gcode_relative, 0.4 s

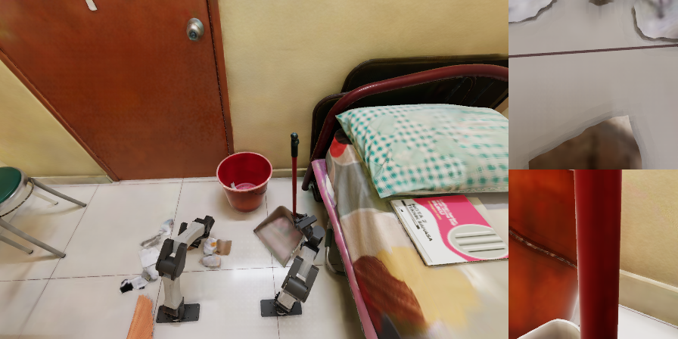R 408 -358 173, 90 43 -2, 43 -89 15, 17. L 336 228 17, 6 71 -70, 100 -9 0, 35. Camera -86 -115 1209, 62 -3 -78, -5 -100 0

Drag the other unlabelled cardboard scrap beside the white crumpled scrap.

T1 G91 G1 X0.0 Y0.0 Z0.0 A0.0 B0.0 C0.0 S0.0
T2 G91 G1 X-0.8 Y2.7 Z35.0 A1.0 B0.8 C-0.3 S35.1
